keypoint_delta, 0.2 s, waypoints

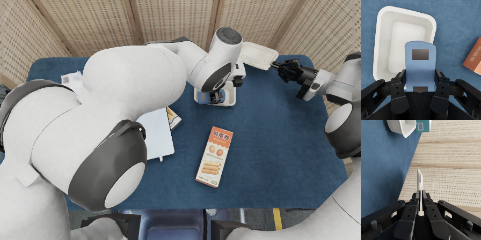R 406 711 547, -80 18 58, -15 -98 10, 4. L 125 728 412, 0 100 2, 11 3 -99, 49. Camera 826, 0 92 38, 100 0 0

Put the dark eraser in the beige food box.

R500500500499496500501504500 L512490522493498535508501456
